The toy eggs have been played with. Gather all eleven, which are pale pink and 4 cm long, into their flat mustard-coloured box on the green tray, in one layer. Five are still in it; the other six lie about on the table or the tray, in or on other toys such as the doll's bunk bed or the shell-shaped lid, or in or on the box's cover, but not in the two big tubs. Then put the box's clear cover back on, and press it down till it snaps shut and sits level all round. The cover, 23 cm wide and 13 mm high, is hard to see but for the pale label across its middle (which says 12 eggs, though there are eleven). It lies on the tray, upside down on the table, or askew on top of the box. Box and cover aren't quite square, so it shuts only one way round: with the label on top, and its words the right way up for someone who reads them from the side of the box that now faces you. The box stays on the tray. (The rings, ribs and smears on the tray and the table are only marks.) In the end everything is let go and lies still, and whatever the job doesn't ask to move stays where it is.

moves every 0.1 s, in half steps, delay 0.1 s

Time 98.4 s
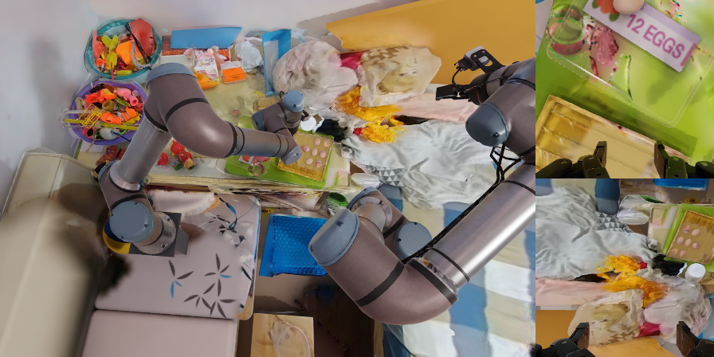C570 R633678375500589545400498504088 L522802406500600500490500599051

L311530604500524500500
L293530599500526500500
L258534599500530500500
L305528576500526500500
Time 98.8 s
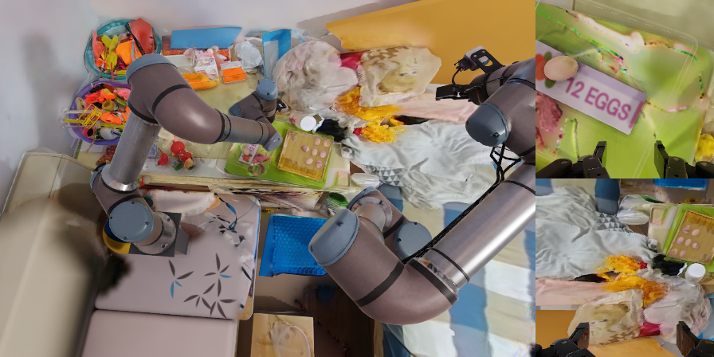C570 R633678375500589545400498504088 L498806420500600500500500600051

L286528567500528500500
L273528556500530500500
L249530548500532500500
L300524534500526500500
